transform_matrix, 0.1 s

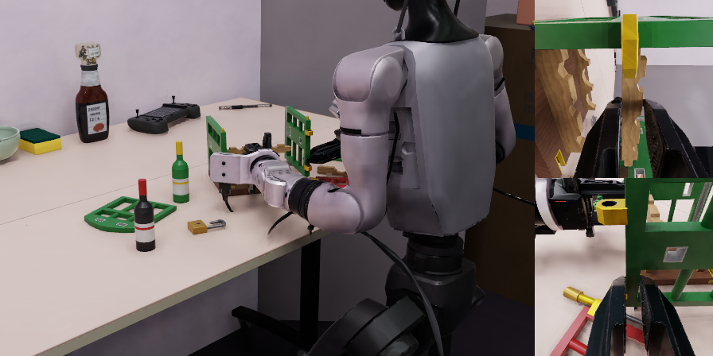R 256 -40 61, 48 84 -26, 86 -50 -2, 10. L 325 54 78, 86 -50 -2, 1 -2 100, 15. Camera -585 954 466, 66 -68 -32, -72 -69 0
right matrix: 0.143 0.863 0.484 0.256 0.214 -0.504 0.837 -0.040 0.966 -0.016 -0.257 0.061; gripper: 0.010
left matrix: 0.505 0.008 0.863 0.325 0.863 -0.024 -0.505 0.054 0.016 1.000 -0.019 0.078; gripper: 0.015

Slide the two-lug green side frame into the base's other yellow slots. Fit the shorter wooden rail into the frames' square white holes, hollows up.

right gripper: 0.000
left matrix: 0.507 0.007 0.862 0.329 0.862 -0.004 -0.507 0.061 0.000 1.000 -0.008 0.079; gripper: 0.000
